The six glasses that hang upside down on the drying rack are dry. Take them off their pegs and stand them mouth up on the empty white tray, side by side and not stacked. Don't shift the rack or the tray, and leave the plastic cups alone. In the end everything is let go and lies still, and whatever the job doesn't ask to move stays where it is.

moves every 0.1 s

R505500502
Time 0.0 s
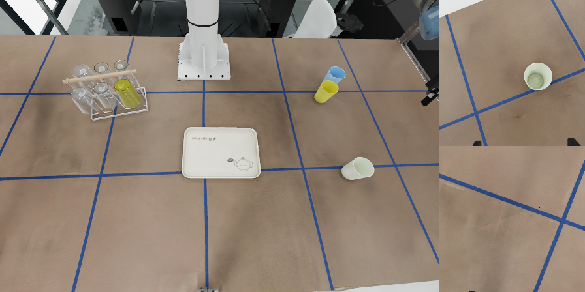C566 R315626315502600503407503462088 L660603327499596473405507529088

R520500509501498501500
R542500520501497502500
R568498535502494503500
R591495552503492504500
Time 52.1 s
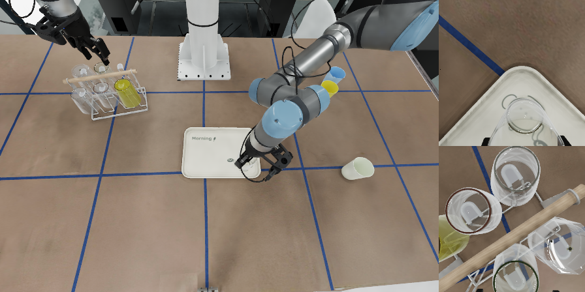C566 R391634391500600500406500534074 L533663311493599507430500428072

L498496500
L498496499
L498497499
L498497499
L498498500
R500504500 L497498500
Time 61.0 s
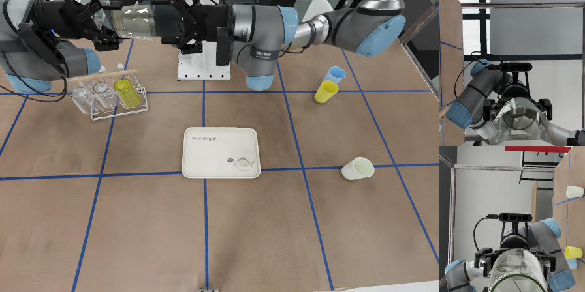C566 R451571357600500506500600500061 L464571358400500495500400500088

R505499500 L496500499
R505499500 L495500499
R505499500 L495500499
R504499501 L495500499
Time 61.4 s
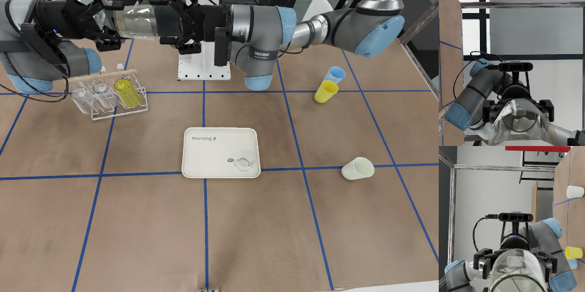C566 R453571357600500506500600500061 L462571358400499495501400500088

R504499501 L496500499
R504499501 L496500499
R504499501 L496500499
R504499501 L496500499
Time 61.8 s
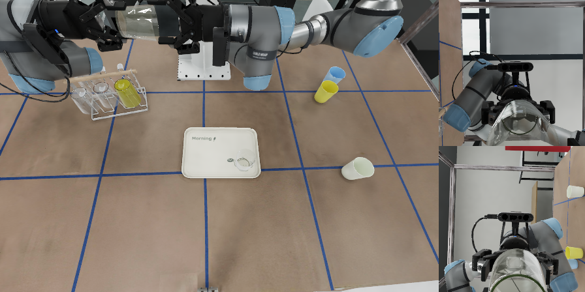C566 R453571357600500506500600500061 L462571358400499495501400500088

R505499500 L495500499
R504499500 L496500499
R503499500 L497500499500499499460
L499500499500499499460
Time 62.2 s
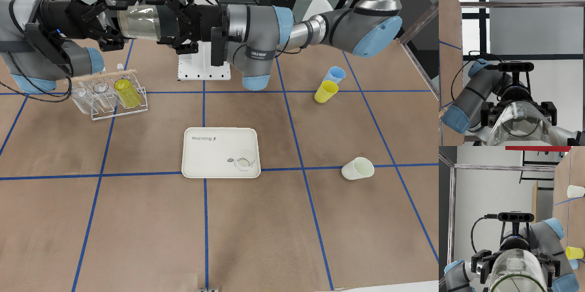C566 R454571357600500506500600500061 L461571358400500495500400500088

L499500499500499500460
hold
L500500500499500500460
L500500500499500500460
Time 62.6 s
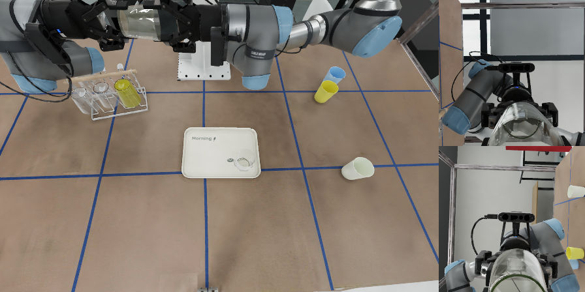C566 R454571357600500506500600500061 L460571357400500494500400500072

L500500500499500500460
R500500500501500501521 L501500500500500500460
R499500500501500501521
R499500500501500501521
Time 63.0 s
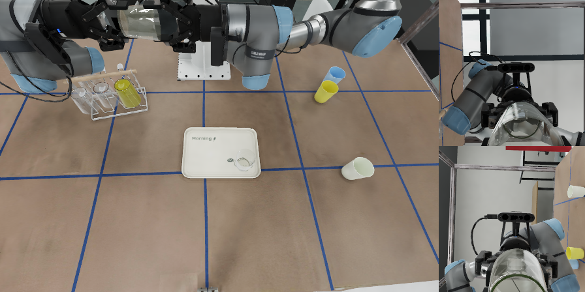C566 R455571357600500506500600500061 L460571357400500494500400500072

R498500500500500501521
R492501500500500501521 L507501500500500499490
R486501501499500502507 L513502500501500498490
R481501500 L519503500501499497490
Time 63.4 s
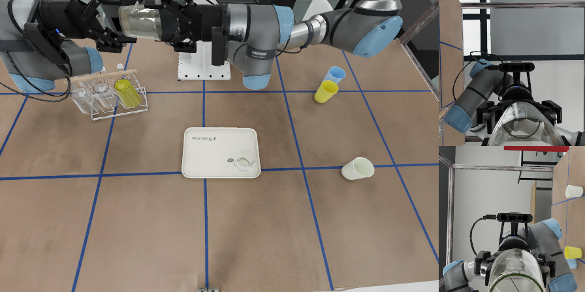C566 R453571357600501506499600500082 L461571358400500495500400500072

R477501501499500503500 L523504498502499496490
R478501500499500503500 L522504498502499496490
R478504502499501505500 L521508497503499494490
R479507504498501507500 L519512496504498492490
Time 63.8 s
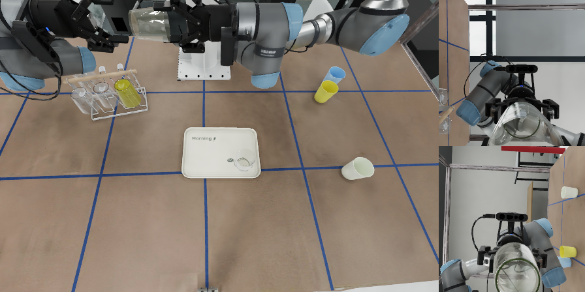C566 R448572357600504505496600499082 L466572358400504494496400498072

R479510505498502509500 L519515495505498490490
R479511506497502511500 L518517494505498489490
R480512506497502511500 L518518493505498489490
R480512507497501511500 L517518493506497488490
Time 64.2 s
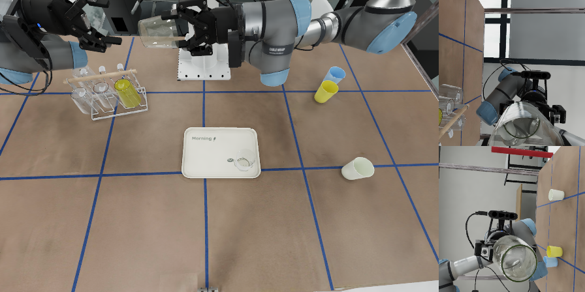C566 R444574358599511504489599497082 L470575357401511493489401494072

R480513507497501511500 L517519493506497488490
R480514508497501512500 L517519493506497488490
R480514508497501512500 L517519493506497488490
R481514508497501512500 L517519493505497488490
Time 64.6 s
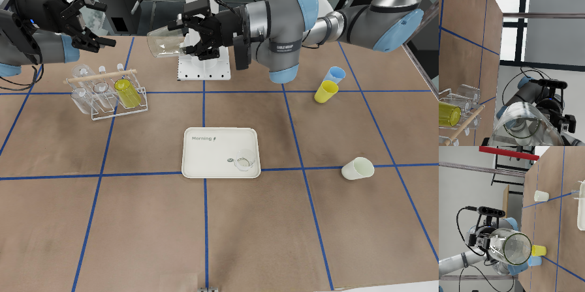C566 R439578360598522502478597495082 L474580355403523491478403488072

R481514508497501512500 L517519493505497488490
R481514508497501512500 L517519493505496488490
R480514507497501512500 L517519492505496488490
R480514508497501511500 L517519492506496488490
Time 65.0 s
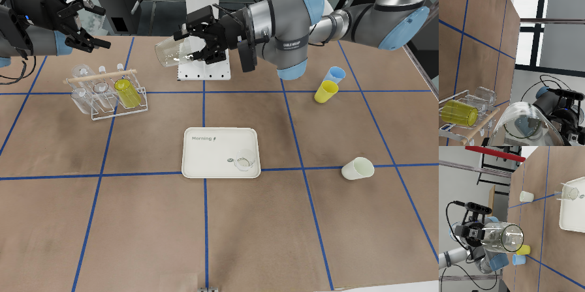C566 R435581362595532501469595492082 L478585354406533490469406483072

R480513507497500511500 L517519493505496488490
R481513508497500511500 L517519493505496488490
R481513508497500511500 L517519493505496488490
R481514508497500512500 L517519493505496488490
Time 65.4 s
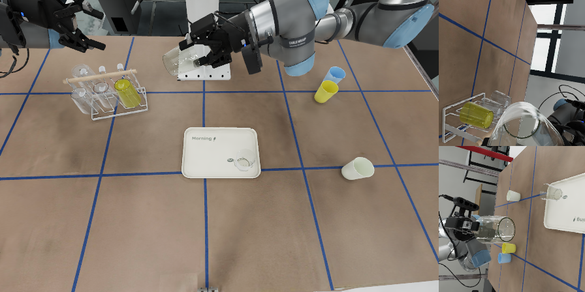C566 R431585363592540500460591490082 L482589352410542489461411477072

R480514508497500512500 L517519493505496488490
R480514507497500512500 L517519493505497488490
R480514508497500512500 L517519493505496488490
R480513508497500512500 L517519493505496488490
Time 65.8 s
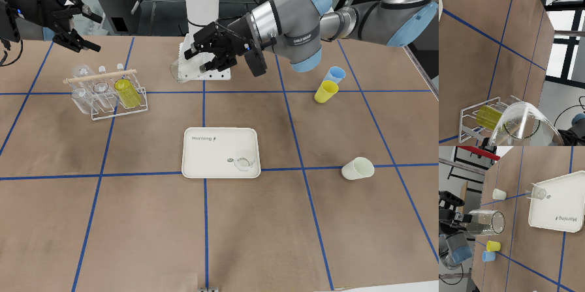C566 R426588365587549498451586488082 L485594351415551488453416472072

R480513508497500512500 L517519493505496488490
R480514508497499512500 L518519493505496488490
R481513508497499511500 L517519493505496489490
R481514508498499511500 L518519493505496489490
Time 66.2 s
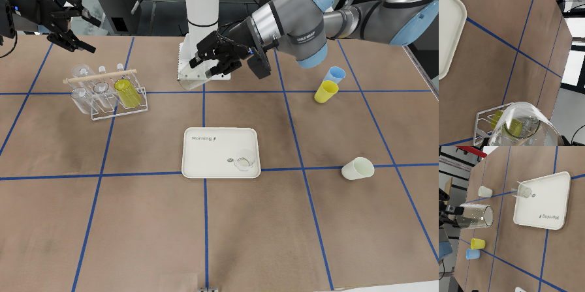C566 R422592367582557497443581485082 L489599349421560488446422467072

R481514508498499511500 L518519493505496489490
R480514508498499512500 L518519493505496488490
R480514509498499512500 L518519493504496488490
R481513509498499512500 L517519493504496488490
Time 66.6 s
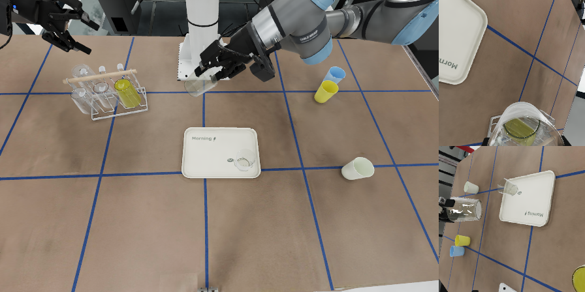C566 R417595369576565497436575483082 L493603348427568488440429462072

R481513509498498512500 L517519493504496488490
R481513508498498511500 L517519493504496488490
R481514508498498511500 L517518493505496488490
R480514508498498511500 L517518493505496488490
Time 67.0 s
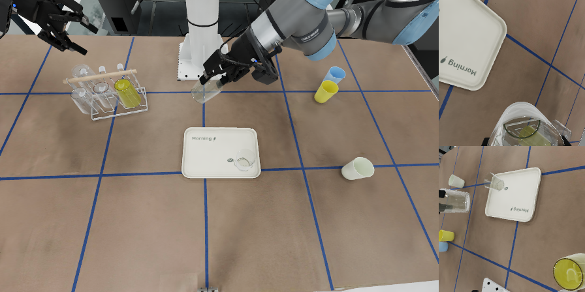C566 R413599370569572497429568481082 L497608346435575489435437457072

R481514508498498511500 L516517493504496489490
R480514508498498512500 L516517493504496489490
R481514508498498512500 L516517493504496489490
R480514508498498512500 L517517493504495488490
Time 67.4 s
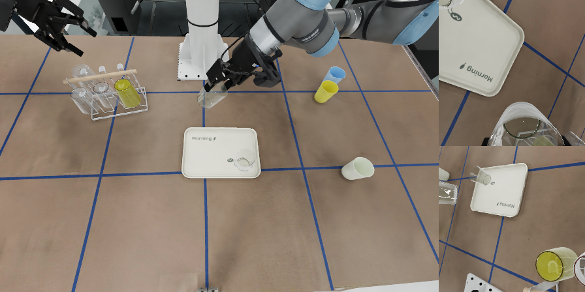C566 R408602372562578496423560478082 L501613345443581490431445452072

R480514508499498512500 L517517493504495488490
R481513508499498512500 L517517493504495488490
R481513509499498512500 L516517493504495488490
R481513509499498512500 L516517493504495488490
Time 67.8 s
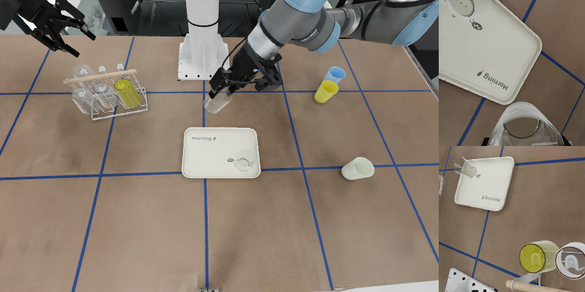C566 R404605374555583496418553477082 L504617344451586491428453448072

R480513509499498512500 L516517493504495488490
R480513508499498512500 L517517493504495488490
R480513508499498511500 L517517493504496488490
R481513508500498511500 L517518492504495488490
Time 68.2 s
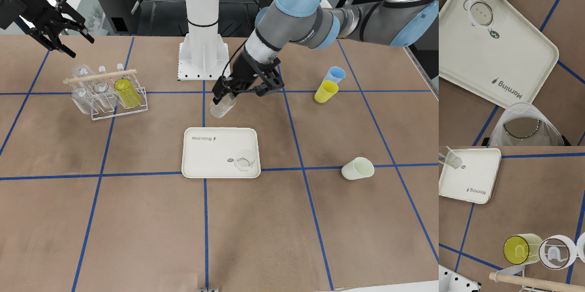C566 R399609376546589496414543475082 L508622343461592492426464443072

R481514508500498511500 L517518492503495488490
R481514508500497512500 L517518492503495488490
R480514508500497512500 L517518492503495488490
R480513508500497512500 L516518493504495488490
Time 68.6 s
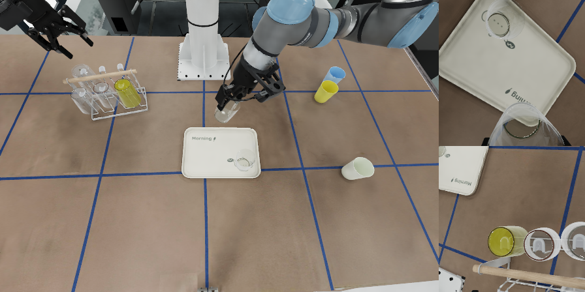C566 R394613377537593497410535473082 L512626341470595494425473439072

R480513508500497512500 L516518494504495488490
R480513509500498512500 L516519494504495488490
R480513509500498512500 L516519494503495488490
R480513509500498512500 L517519494503495488490
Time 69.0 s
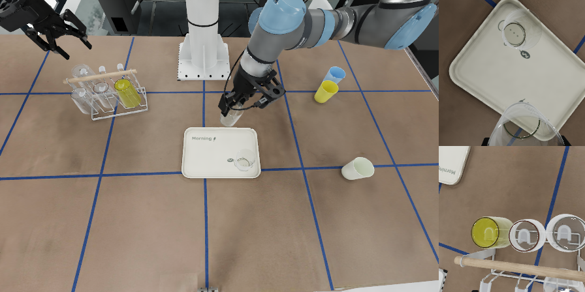C566 R390616379528596498408526471082 L516630339480598496426482435072

R481513508501498511500 L516518494503495488490
R481513508501497511500 L516518494503495489490
R481513508501497511500 L516518494503495489490
R481513508501497512500 L516519494503495489490
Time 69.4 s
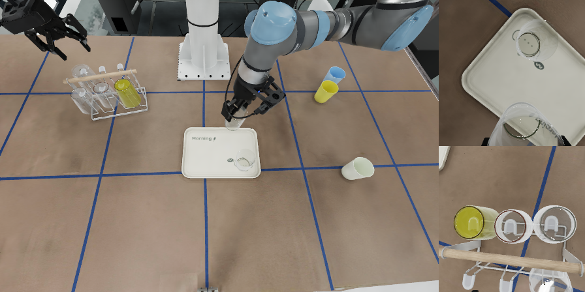C566 R385619381518598499407517469082 L520635338490599498427491432072

R480513508501498512500 L516519494502495489490
R481512508501498512500 L516519494502495490490
R481512508501498510500 L516518494502496492490
R481512508501498509500 L515517494501497495490
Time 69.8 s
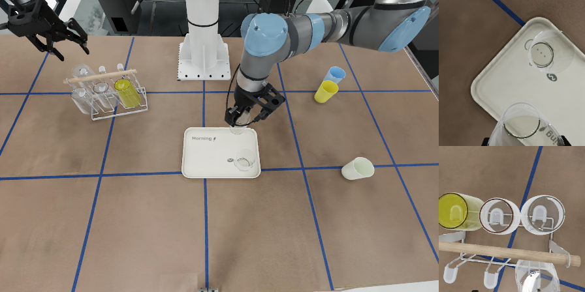C566 R381623383509600500406508467082 L524639337498600499430498429072

R482512508501498508500 L514517494501499497490
R484511507500499507500 L513515494
R485510506500499506500 L513515494
R486509506500499505500 L513514494
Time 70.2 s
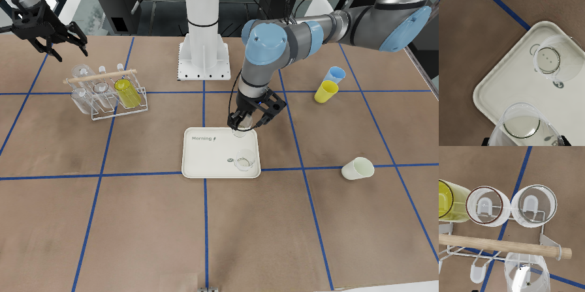C566 R377625385503600500406503466082 L526643336499600500430500428072

R488507505500499504500 L512512495
R490508504501500503500 L510511496
R492509503 L509510496
R493509502 L507510497
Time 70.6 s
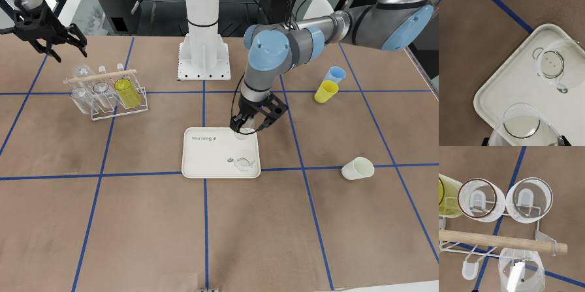C566 R374627386500600500406500465082 L528645335500600500430500429072

R494509502 L507510497
R495508502 L506509497
R496508502 L506508498
R496507502 L505508498
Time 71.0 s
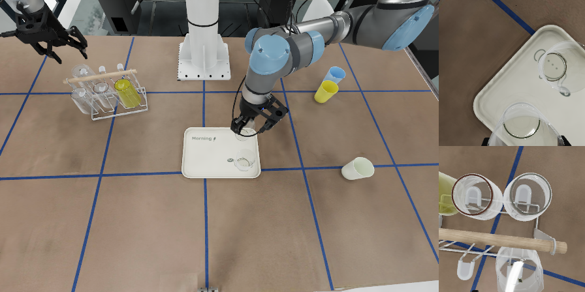C566 R373629386500600501406500465082 L529647334500600500430500429072

R497506501 L505507498
R497506501 L505507498
R497505501 L504506499
R497505501 L504506499
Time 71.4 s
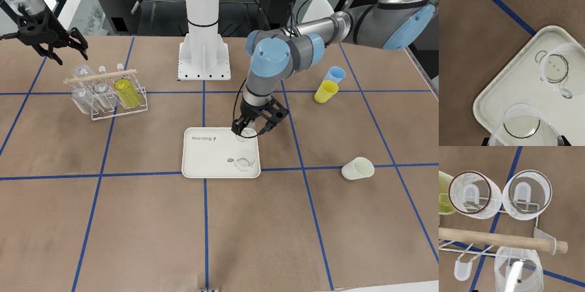C566 R373631386500600501406500465082 L530649334499600500430500429072

R497504501 L504505499
R497504501 L503505499
R497504501 L503505499
R497504501 L503505499
